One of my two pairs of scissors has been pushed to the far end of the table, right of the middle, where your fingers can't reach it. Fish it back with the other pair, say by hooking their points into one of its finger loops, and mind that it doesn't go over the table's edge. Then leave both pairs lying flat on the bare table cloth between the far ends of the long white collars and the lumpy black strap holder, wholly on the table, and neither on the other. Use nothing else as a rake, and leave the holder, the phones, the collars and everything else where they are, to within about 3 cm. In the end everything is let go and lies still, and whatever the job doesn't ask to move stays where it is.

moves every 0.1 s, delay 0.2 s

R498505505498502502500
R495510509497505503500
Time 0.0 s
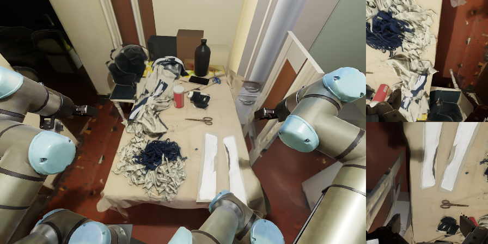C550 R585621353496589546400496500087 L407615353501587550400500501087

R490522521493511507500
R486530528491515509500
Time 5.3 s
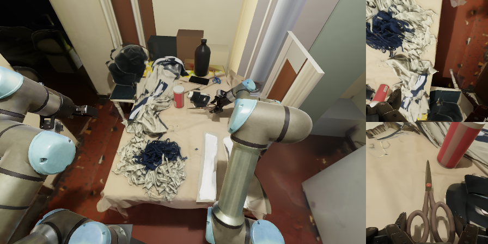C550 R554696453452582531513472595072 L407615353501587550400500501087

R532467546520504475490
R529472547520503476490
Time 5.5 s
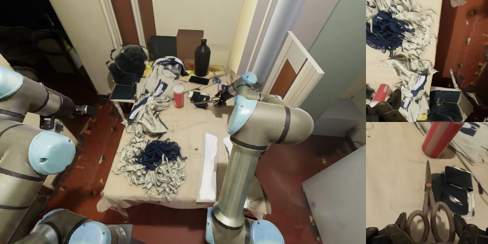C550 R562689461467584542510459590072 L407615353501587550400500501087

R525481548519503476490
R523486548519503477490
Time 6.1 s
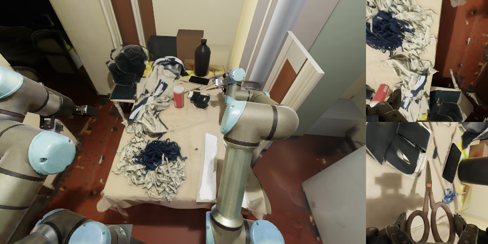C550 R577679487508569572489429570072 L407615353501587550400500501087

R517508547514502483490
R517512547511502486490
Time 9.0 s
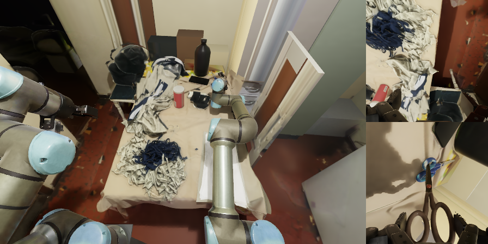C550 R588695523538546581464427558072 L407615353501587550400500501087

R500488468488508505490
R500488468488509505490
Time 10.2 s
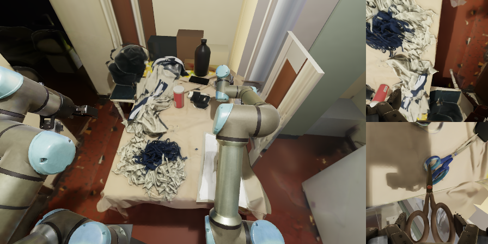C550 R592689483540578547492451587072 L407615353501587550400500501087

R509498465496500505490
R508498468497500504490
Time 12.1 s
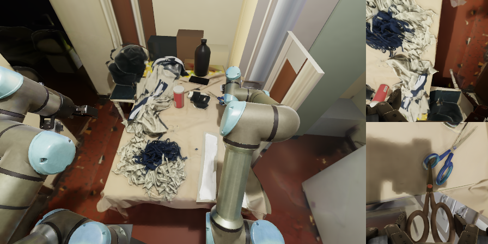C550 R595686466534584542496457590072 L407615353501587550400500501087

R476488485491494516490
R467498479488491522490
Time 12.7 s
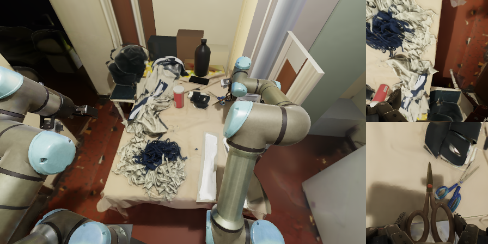C550 R579684457496596527495472596072 L407615353501587550400500501087

R465531487485490526490
R469542493486489526490
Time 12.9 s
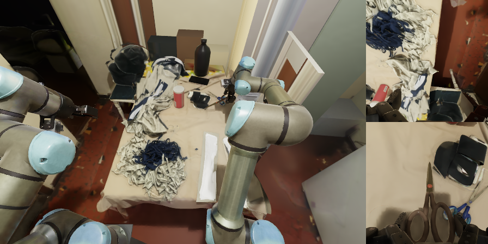C550 R571686453479596519493479598072 L407615353501587550400500501087

R470546496486489526490
R469552497486489526490
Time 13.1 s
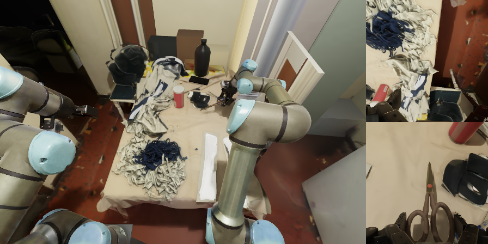C550 R565693452462592509489486598072 L407615353501587550400500501087

R467553497485489526490
R470550496488491522490
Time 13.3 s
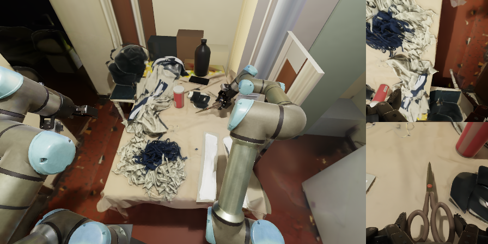C550 R559702451447585498484492598072 L407615353501587550400500501087

R473545496490493518490
R483534496494496510490
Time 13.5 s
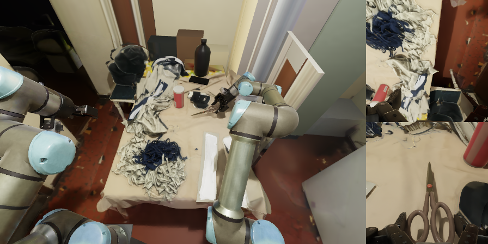C550 R553711451434574487478497598072 L407615353501587550400500501087

R490526498497498506490
R497516499
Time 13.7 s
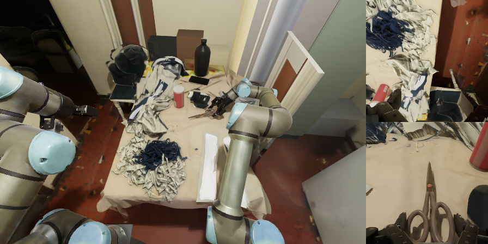C550 R549718450429568482475500597072 L407615353501587550400500501087

R498511500
R500506499
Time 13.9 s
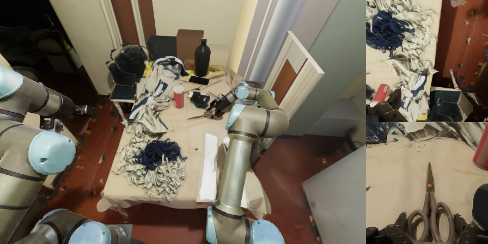C550 R549721450428567482475499597072 L407615353501587550400500501087

R500504499
R500503499
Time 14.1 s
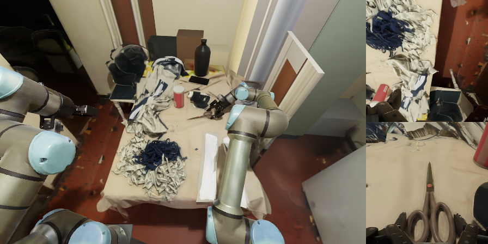C550 R549722450428567482475499597072 L407615353501587550400500501087

R500502500
R500502500
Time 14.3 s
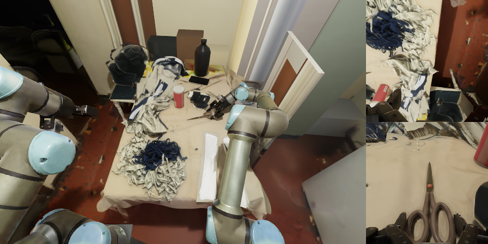C550 R549722450428567482475500597072 L407615353501587550400500501087

R500502500
hold
R500501500499500500515
R500500500499500500515
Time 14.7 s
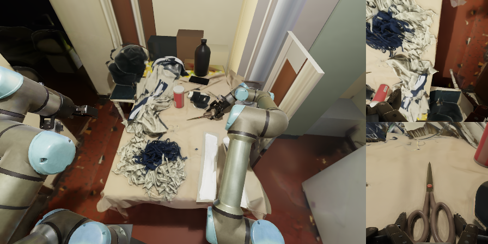C550 R549722450428567481475500597072 L407615353501587550400500501087

R500495500500500498515
R500490500501499497509
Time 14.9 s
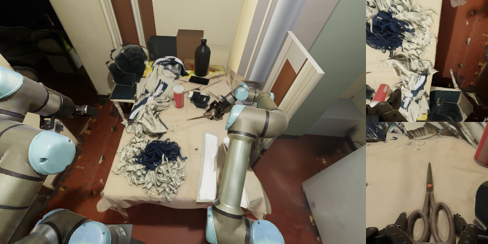C550 R549722450428567481475500597078 L407615353501587550400500501087

R500478503502501492500
R501471506503503489500
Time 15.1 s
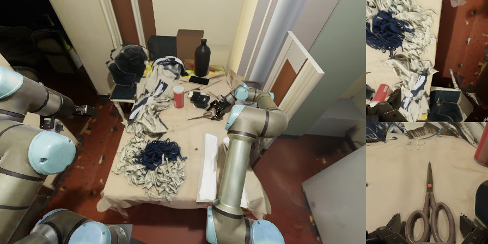C550 R549721450429568481475500597087 L407615353501587550400500501087

R507468516503510484500
R513471524502514483500
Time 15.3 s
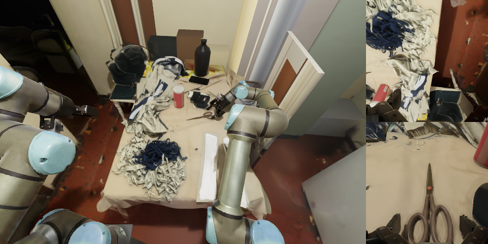C550 R549717451433573483476501597087 L407615353501587550400500501087

R520477536502521481500
R523481542502525480500
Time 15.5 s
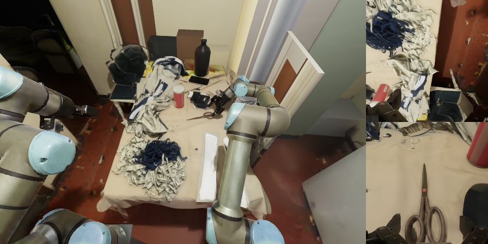C550 R551712455441580490485502599087 L407615353501587550400500501087

R527488547501529483500
R528491547500530487500
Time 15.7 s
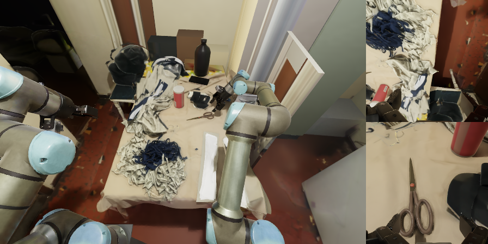C550 R556709462450587499500502600087 L407615353501587550400500501087

R531499547500532493500
R532504546500534496500
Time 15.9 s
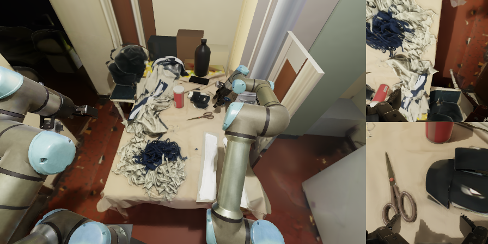C550 R561707471459591507519501598087 L407615353501587550400500501087

R532509545500533499500
R530511545499531500500
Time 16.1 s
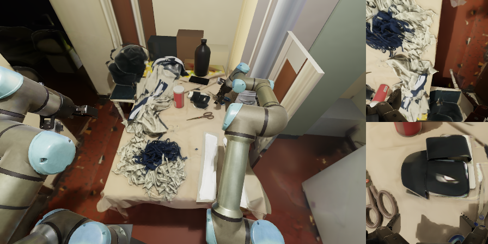C550 R567707479464592516540500592087 L407615353501587550400500501087

R524514539500525500500
R519515534500520500500
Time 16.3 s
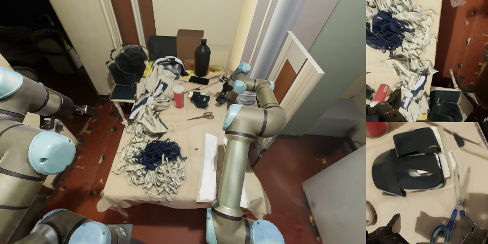C550 R573709488468592523558500582087 L407615353501587550400500501087

R511513521500511500500
R506511515500506501500
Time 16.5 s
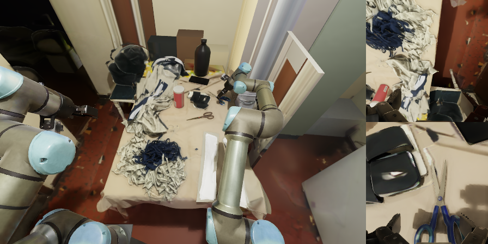C550 R577712494472592527568500573087 L407615353501587550400500501087

R502506505
R501503503
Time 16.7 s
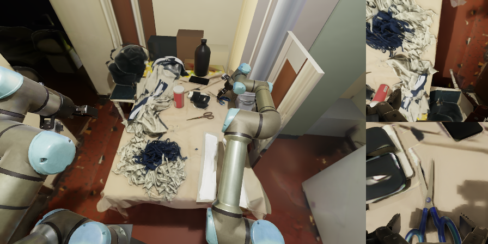C550 R578713497473592528572500570087 L407615353501587550400500501087

hold
hold
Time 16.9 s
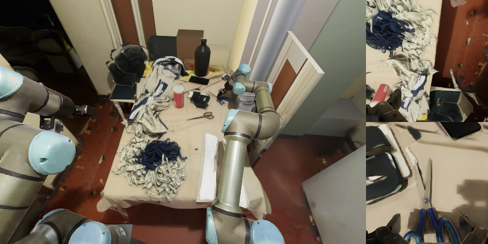C550 R578714498473592528572500569087 L407615353501587550400500501087

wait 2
R499501500
R497502501
R494505503501500501500
R491508505
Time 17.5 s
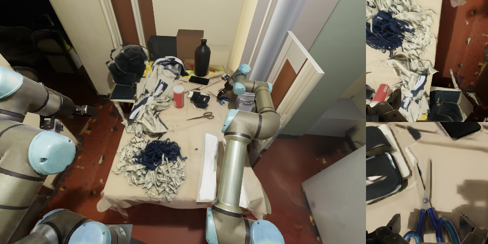C550 R578714498473592528572500569087 L407615353501587550400500501087

R491511505502500502500
R492513504
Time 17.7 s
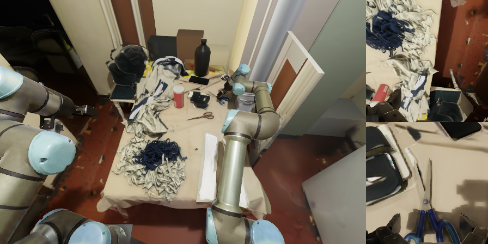C550 R577716499472591529572500569087 L407615353501587550400500501087

R495513503
R497514502
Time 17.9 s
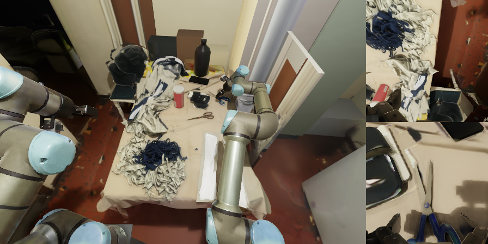C550 R576718500471591530572500569087 L407615353501587550400500501087

R498510501
R498507501
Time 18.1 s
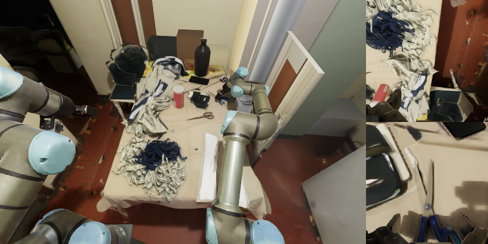C550 R575720500471591530572500569087 L407615353501587550400500501087

R499504500500500500460
R499503500500500500460
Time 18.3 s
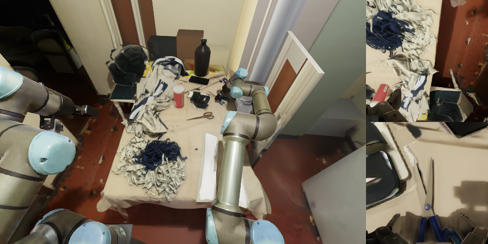C550 R575722500471591530572500569087 L407615353501587550400500501087

R499500500500500500460
R499499500500500500460
